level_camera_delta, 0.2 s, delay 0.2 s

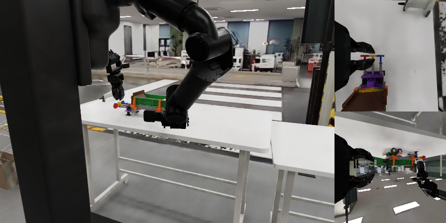R 39 278 1103, 4 -1 100, 2 -100 -1, 41. L -300 322 1458, 8 98 16, 89 0 -46, 20. Camera 412, 0 27 96, 100 0 0

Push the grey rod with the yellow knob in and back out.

R500500500500500500501 L506518493500500500499
